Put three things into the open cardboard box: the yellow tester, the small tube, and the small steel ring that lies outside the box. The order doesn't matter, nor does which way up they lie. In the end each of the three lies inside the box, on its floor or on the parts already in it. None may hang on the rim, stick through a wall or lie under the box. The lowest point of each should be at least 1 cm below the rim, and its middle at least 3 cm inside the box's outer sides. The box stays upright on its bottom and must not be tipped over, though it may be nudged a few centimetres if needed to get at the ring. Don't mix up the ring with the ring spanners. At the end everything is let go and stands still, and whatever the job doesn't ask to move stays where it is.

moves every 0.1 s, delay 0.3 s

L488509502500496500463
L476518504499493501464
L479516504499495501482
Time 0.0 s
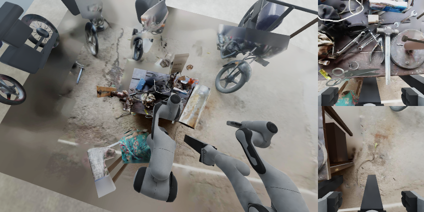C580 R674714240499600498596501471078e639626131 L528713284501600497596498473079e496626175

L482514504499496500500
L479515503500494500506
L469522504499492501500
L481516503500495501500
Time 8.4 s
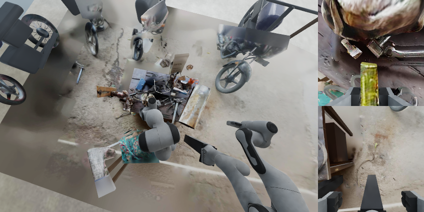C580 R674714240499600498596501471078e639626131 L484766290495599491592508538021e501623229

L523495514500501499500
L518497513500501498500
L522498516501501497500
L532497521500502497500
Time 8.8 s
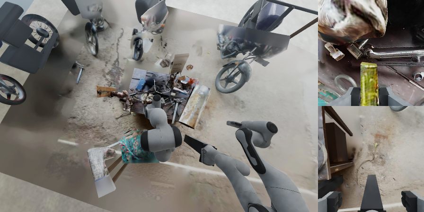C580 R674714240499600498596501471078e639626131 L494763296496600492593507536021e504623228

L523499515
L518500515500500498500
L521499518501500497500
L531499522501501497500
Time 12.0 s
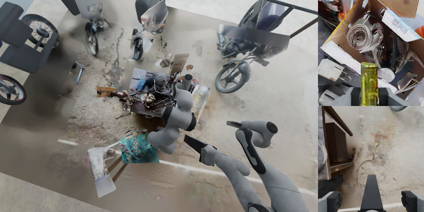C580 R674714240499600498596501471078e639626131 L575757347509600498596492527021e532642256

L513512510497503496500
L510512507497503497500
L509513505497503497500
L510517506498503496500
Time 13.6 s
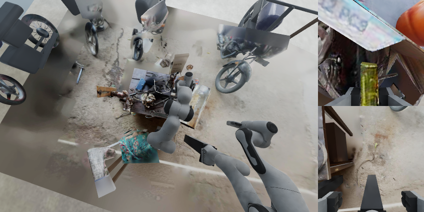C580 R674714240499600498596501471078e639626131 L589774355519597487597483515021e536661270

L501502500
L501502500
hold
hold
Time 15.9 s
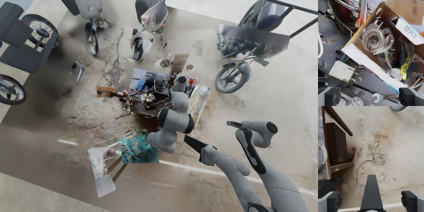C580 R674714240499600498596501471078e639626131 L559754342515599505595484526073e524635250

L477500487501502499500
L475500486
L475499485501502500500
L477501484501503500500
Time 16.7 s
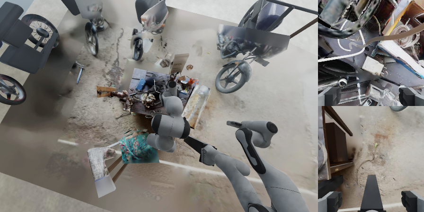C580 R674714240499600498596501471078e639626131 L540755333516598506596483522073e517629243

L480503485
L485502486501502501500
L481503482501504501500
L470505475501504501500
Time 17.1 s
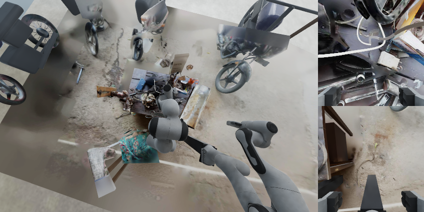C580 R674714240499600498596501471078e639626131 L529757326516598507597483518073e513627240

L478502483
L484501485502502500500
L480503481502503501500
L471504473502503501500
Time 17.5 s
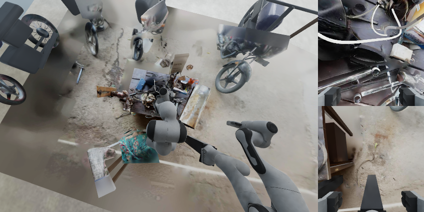C580 R674714240499600498596501471078e639626131 L521758320516598508598484513073e510626237

L481501482
L484500486501502500500
L479502483501503501500
L472503478
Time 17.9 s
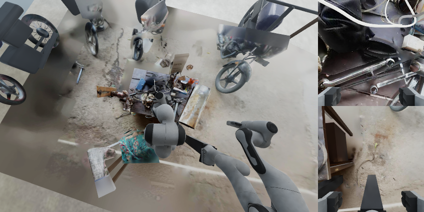C580 R674714240499600498596501471078e639626131 L511760312515598509598484509073e508624233

L473501479501503501500
L474501483501505501500
L469503481501504502500
L480501487
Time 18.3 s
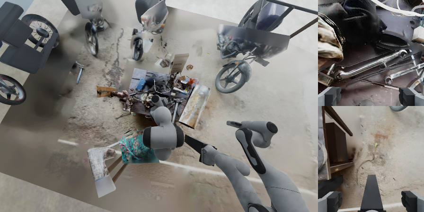C580 R674714240499600498596501471078e639626131 L502761306514599510599485505073e506623230

L481501490501504501500
L475502492502506502500
L463505487502505503500
L476504491501504502500
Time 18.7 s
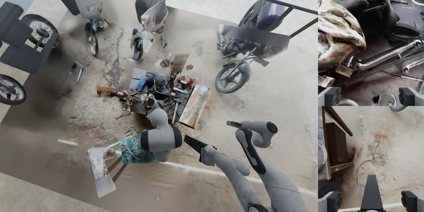C580 R674714240499600498596501471078e639626131 L492762300512599511599488499073e503622228

L480505495501504502500
L476506497501505502500
L470508494501505502500
L482505497500504501500
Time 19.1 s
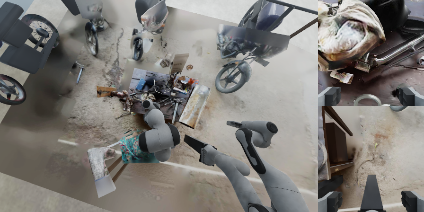C580 R674714240499600498596501471078e639626131 L480763297510599513599492490073e501623229

L489505499501503501500
L489507499
L487507499500501501500
L491505500500502501500
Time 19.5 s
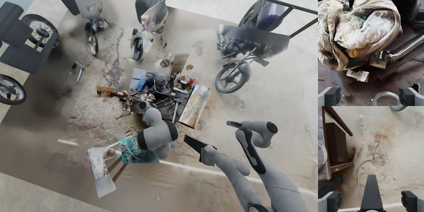C580 R674714240499600498596501471078e639626131 L471765295508599513599494484073e499624232

L494503500
L494504499
L495505500500501500500
L497506501
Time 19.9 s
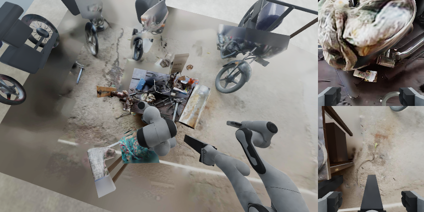C580 R674714240499600498596501471078e639626131 L467768295507599513598495482073e498626236

L497507500
L498504500
hold
hold
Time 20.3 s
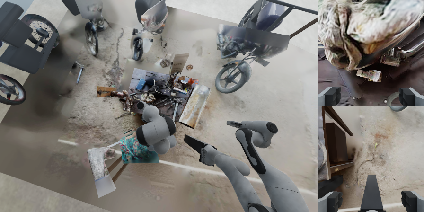C580 R674714240499600498596501471078e639626131 L465770295507599513598496481073e497627238

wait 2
L501510502501501500500
L501521505501502500500
L501529506
L500528507
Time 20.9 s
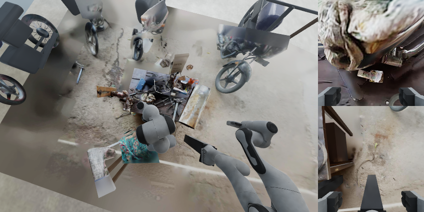C580 R674714240499600498596501471078e639626131 L464771295507599514598496481073e496628241

L500519505
L500515503
L500511503
L500508502
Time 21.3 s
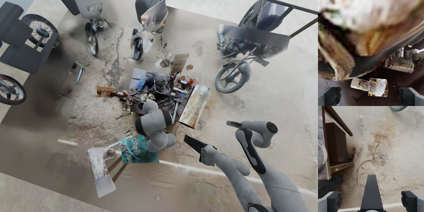C580 R674714240499600498596501471078e639626131 L465782297507599514598496479074e492634251

L499504501500501501495
L499502501500501501495
L500501501500500500491
L500501500500499500491
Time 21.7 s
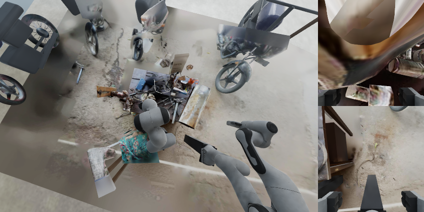C580 R674714240499600498596501471078e639626131 L465785298507599514598496479073e490637254

L500501500500500500495
L500501500500500500491
L499501500500500500491
L499501500500500500491
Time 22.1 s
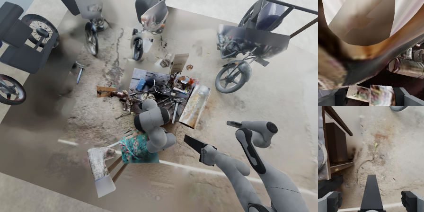C580 R674714240499600498596501471078e639626131 L465785298507599514598496479054e490637254

L500501500500500500495
L500501500500500500495
L501491498500499500495
L502480496500499500506
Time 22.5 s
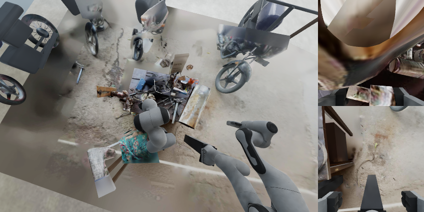C580 R674714240499600498596501471078e639626131 L465785298507599514598496479051e490637254

L510470492499497499500
L517469488498495499500
L517480489498496500500
L513489493498497500500
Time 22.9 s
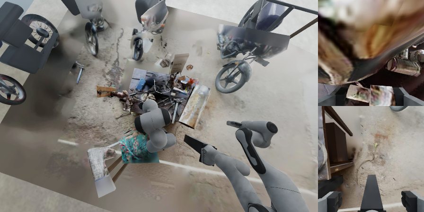C580 R674714240499600498596501471078e639626131 L466780297506599514598496480051e493634251

L505496497
L501497498
L500498499
L501498499
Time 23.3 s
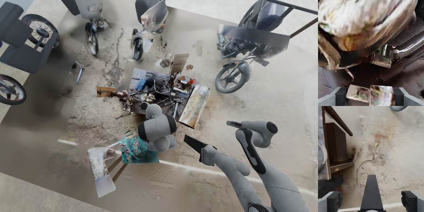C580 R674714240499600498596501471078e639626131 L471773294506599512599496486052e498628242

L501498499
L501498499
hold
hold
hold
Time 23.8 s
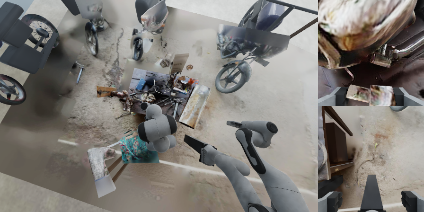C580 R674714240499600498596501471078e639626131 L471773294506599512599495486052e499628241

hold
L508496498500498500500
L517492497499496499500
L526490498498494499500
L528491500497493500500
L530493505497494500500
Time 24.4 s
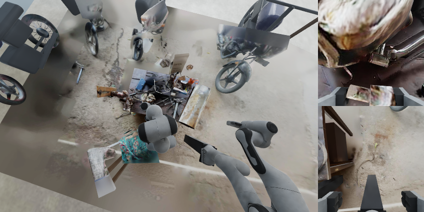C580 R674714240499600498596501471078e639626131 L475771293507599512599495489052e500627239

L531494508498494500500
L530494513498495500500
L529495515498495500500
L521496513499496500500
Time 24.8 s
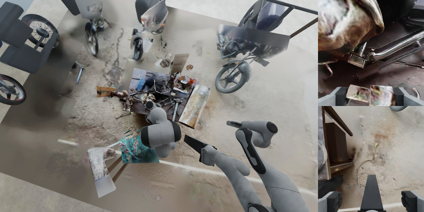C580 R674714240499600498596501471078e639626131 L486768294506599509600494498052e504624234

L520497514499497500500
L523497516498496500500
L526497520498497500500
L525498521498497500500
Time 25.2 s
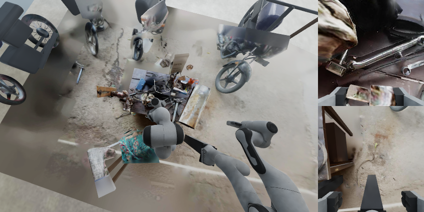C580 R674714240499600498596501471078e639626131 L497766299506600507600494504052e507624233

L524499520498496500500
L522498518499497500500
L522498518499497500500
L522498519499497501500
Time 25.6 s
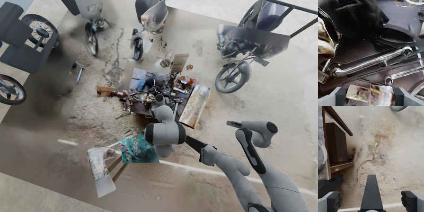C580 R674714240499600498596501471078e639626131 L508765307506600505599493510052e509625235

L528496524498497501500
L519498517
L516498516499498500500
L519497518499497500500
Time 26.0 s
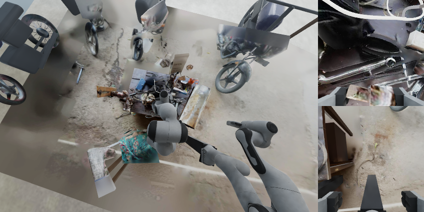C580 R674714240499600498596501471078e639626131 L518763314506600504599494514052e513626237

L530495523498497500500
L521498517
L517498515499498501500
L520496517499497501500
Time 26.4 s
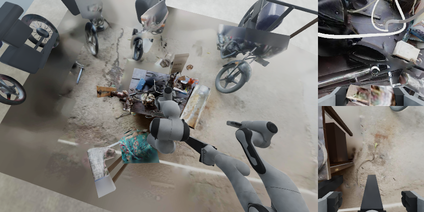C580 R674714240499600498596501471078e639626131 L527761321505600502598494518052e516628240

L525496519
L524498518499498500500
L521499516
L528496518499498500500
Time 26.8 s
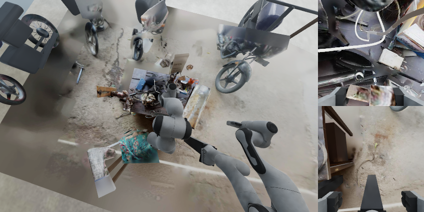C580 R674714240499600498596501471078e639626131 L537759328504600501598495521052e519630243

L533497519
L520500513
L519502512
L524502513499499500500
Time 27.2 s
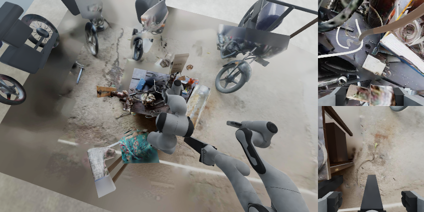C580 R674714240499600498596501471078e639626131 L547757335504600500597496524052e524632246

L523501511
L521503510
L519503510
L528504513500501499500
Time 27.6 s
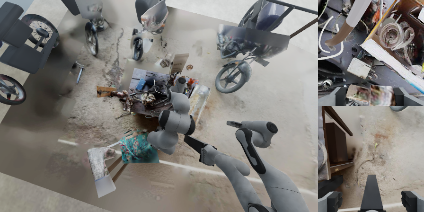C580 R674714240499600498596501471078e639626131 L557757340504600499597496525052e527635249

L530506512
L528508513498502499500
L530508515498504498500
L521506511499503498500
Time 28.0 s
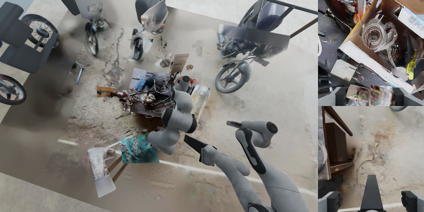C580 R674714240499600498596501471078e639626131 L568758344504600499597496524052e532640253

L516509510498503498500
L516510511497505498500
L519512515496507497500
L515515513496507497500
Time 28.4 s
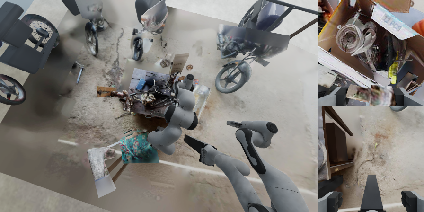C580 R674714240499600498596501471078e639626131 L576760348506600497598495520052e536646258

L506515509496506497500
L504514507496506497500
L504512504497505498500
L502510504498503498500
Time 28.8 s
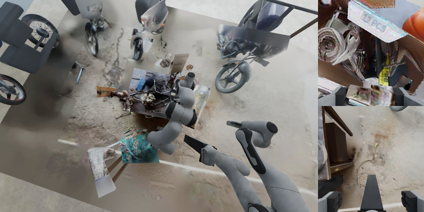C580 R674714240499600498596501471078e639626131 L582766353508599491599493510052e538653263

L500509502499503498500
L500509501499503498500
L500509501499502498500
L502506502
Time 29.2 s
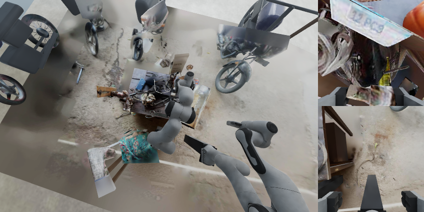C580 R674714240499600498596501471078e639626131 L582770354509599488600492504052e538657267

L501506502499501499500
L500507501499502499500
L500506500
L501503501499500499514
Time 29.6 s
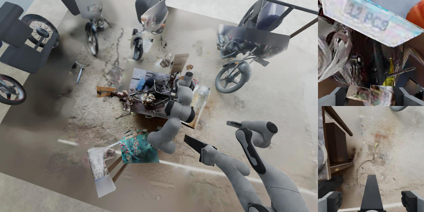C580 R674714240499600498596501471078e639626131 L582772354509599487600491502052e537658268

L502500501500500499511
L502501501500500499507
L501502500
L501502500
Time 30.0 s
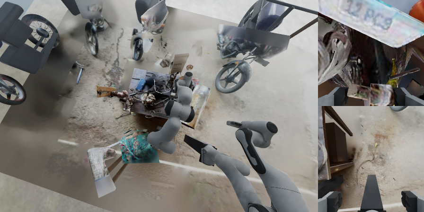C580 R674714240499600498596501471078e639626131 L582773354509599486600491500059e537659268

L501502500
hold
hold
hold
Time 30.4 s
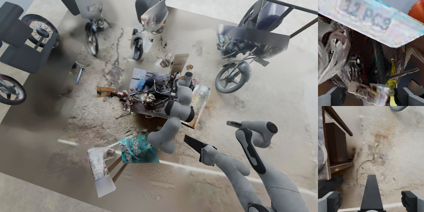C580 R674714240499600498596501471078e639626131 L582774354510598486600490500061e537659269

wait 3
L502490500501498501500
L503479499502496502500
L501474495502494503500
L497478490502492504500
L492488489502492504500
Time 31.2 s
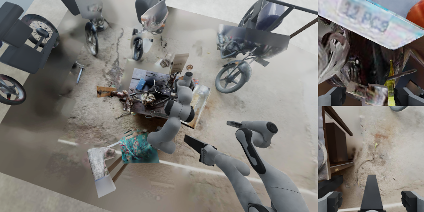C580 R674714240499600498596501471078e639626131 L583772354510599487599490502061e537658268

L490491488502493504500
L484490487502494504505
L479489486503494503505
L473489484503495502505
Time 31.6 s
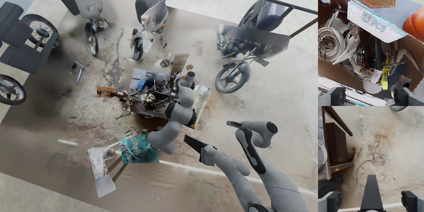C580 R674714240499600498596501471078e639626131 L581763351507599490599495515061e537650262

L469490482503496502500
L470492484502497502500
L473494486502498502500
L477498488
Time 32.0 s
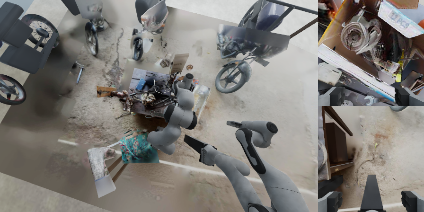C580 R674714240499600498596501471078e639626131 L571759345504600495598497522063e534643256

L477499488
L475499487500499500500
L472500486
L470502483499500500500
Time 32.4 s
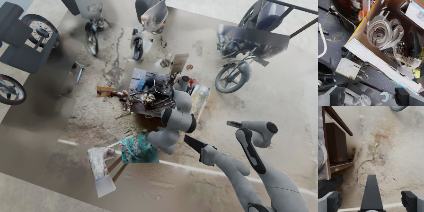C580 R674714240499600498596501471078e639626131 L562758341503600496597498524063e530638252

L469504482498501500500
L480502488
L481502486
L478503481499501500500
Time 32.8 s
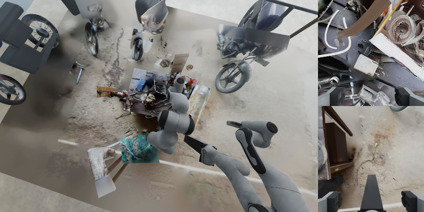C580 R674714240499600498596501471078e639626131 L550759335502600495597499524063e525634249

L479502484
L480500484499501500500
L481500480
L476501475498501500500
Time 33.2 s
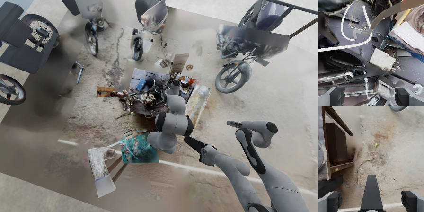C580 R674714240499600498596501471078e639626131 L539761329502600493597499523063e521632246

L475498475
L478498474499501500500
L478499471
L484499481500501501500
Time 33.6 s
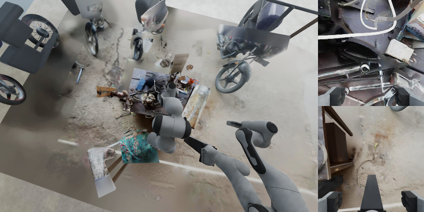C580 R674714240499600498596501471078e639626131 L531761322503600491598499522063e518629242

L485499481500502501500
L484500476
L477500467499501500500
L484498479
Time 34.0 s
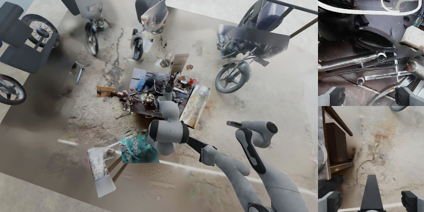C580 R674714240499600498596501471078e639626131 L523761312502600490598500520063e513625235

L488500481499502500500
L486504476
L480506468499501501500
L485502479
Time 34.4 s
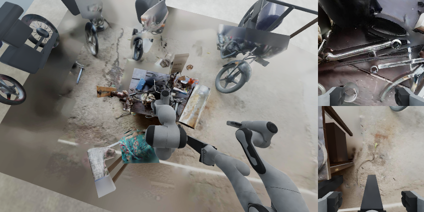C580 R674714240499600498596501471078e639626131 L516761303502599489598500518063e509623230

L491505485500501501500
L493509486
L491510483499501501500
L492508487
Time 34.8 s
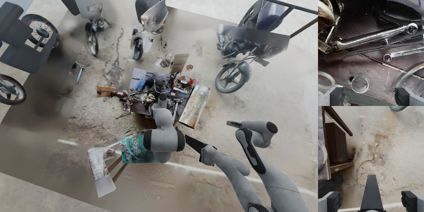C580 R674714240499600498596501471078e639626131 L510763294501599488599501517063e507622227

L494505492
L495505493
L496506494
L498506495
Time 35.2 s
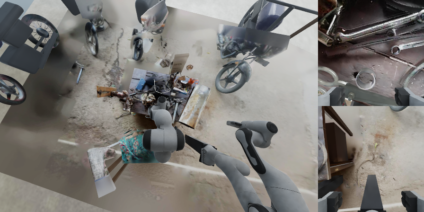C580 R674714240499600498596501471078e639626131 L507766289500599487599502516063e506622227

L498507496
L499507495
L499506496
L500503497
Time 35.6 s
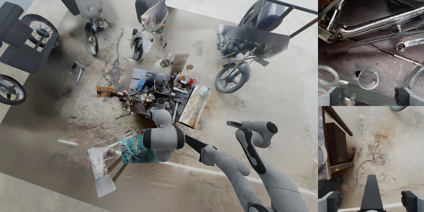C580 R674714240499600498596501471078e639626131 L506768287499599487599503515063e507623229

hold
hold
hold
L499510497500502499500
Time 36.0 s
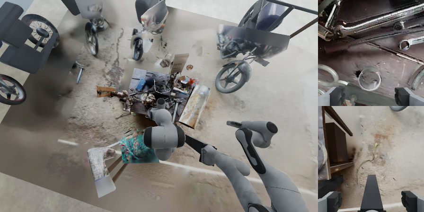C580 R674714240499600498596501471078e639626131 L505770286499599487599503515063e508623231

L498520494501503498500
L498527494
L499526496
L501519499
L500516500
